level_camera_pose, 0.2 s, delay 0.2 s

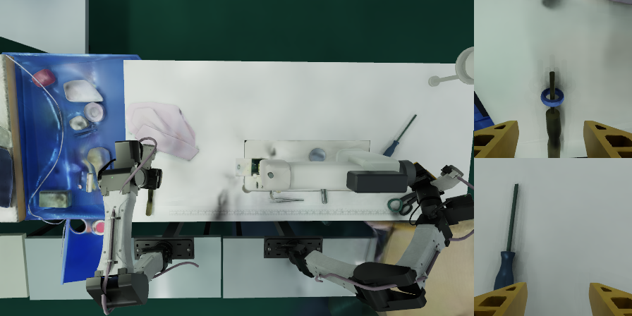R 624 929 -158, 23 75 62, 81 21 -55, 44. L -259 940 -176, -2 99 -14, 99 0 -13, 45. Camera 1010, 3 99 -13, 100 -3 0
R656732211523575562581521445044 L435735206498599486599500487045

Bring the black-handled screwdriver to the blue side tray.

R649742223507563577590530468044 L435742203499599484599499488044
